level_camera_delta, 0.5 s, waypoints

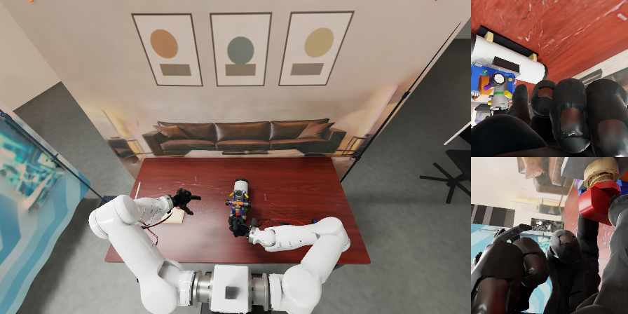R -13 1097 456, -1 47 89, 94 31 -15, 9, tips -45 -145 166, -20 -158 154, -30 -151 102, -14 -149 95, -2 -130 70. L -267 1036 492, 39 91 -16, 37 0 93, 73, tips -57 112 204, -35 196 198, -1 133 118, 2 131 100, 14 126 83. Camera 1282, -1 77 63, 100 2 0

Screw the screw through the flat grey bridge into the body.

R498500500503500544492t500500500i500500500l500500500 L500500500500500500502t501500500i501499500r500500500l500500500
